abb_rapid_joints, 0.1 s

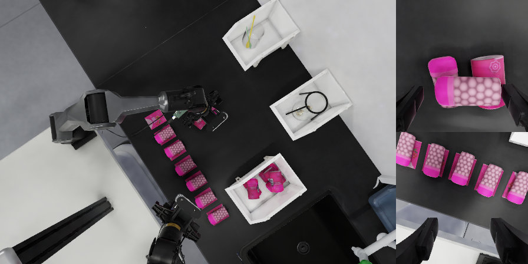R joints 41 70 -52 -2 67 24, 179 -154 148, 19 10 -98, 32 -95 -3, 60. L joints -26 131 -108 -4 66 59, 429 78 39, 8 -8 -99, -99 -12 -7, 91. Camera 336 -26 935, 4 6 -100, 82 -57 0
T_ROB_R: MoveAbsJ [40.7,69.6,-52.4,-2.5,66.6,24.1], vmax, fine, tool0;
T_ROB_R: g_MoveTo 59.9;
T_ROB_L: MoveAbsJ [-25.6,131.0,-107.6,-3.8,66.0,58.5], vmax, fine, tool0;
T_ROB_L: g_MoveTo 91.0;

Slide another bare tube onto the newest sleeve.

T_ROB_R: g_MoveTo 59.7;
T_ROB_L: MoveAbsJ [-25.9,131.6,-108.1,-3.8,66.8,58.2], vmax, fine, tool0;
T_ROB_L: g_MoveTo 92.0;
